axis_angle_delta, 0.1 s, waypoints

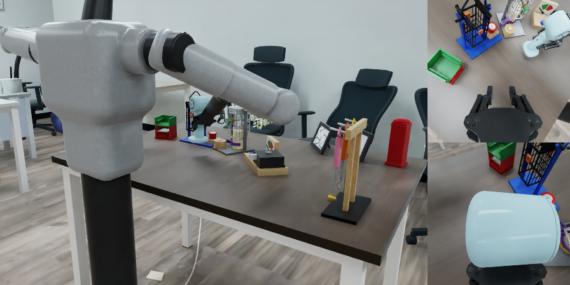R 473 54 117, 32 70 -64, 91 -42 -1, 32. L 462 311 226, 36 -59 -72, -68 -69 23, 32. Camera -606 -781 417, 79 56 -26, 58 -81 0

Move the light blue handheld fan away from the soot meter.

right position: -1.0 2.6 -0.8; rotation: -0.10 -0.02 1.00 7.0; gripper: 0.0
left position: 0.0 0.0 0.0; rotation: 0.51 0.76 -0.39 0.6; gripper: 3.2
